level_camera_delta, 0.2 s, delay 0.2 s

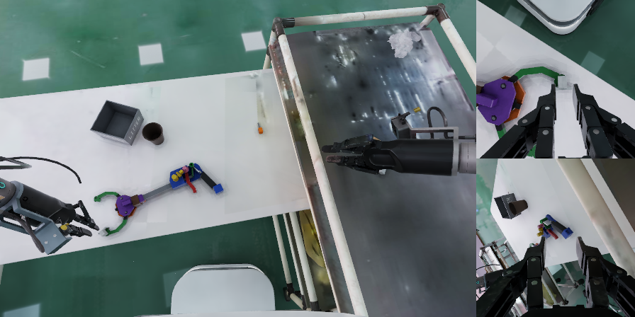R 268 560 204, -71 66 25, 53 74 -42, 35. L -389 731 17, 27 93 -24, -72 3 -69, 19. Camera 809, 5 95 32, 100 -5 0

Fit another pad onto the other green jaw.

R553515501501501486499 L500500500500500500499
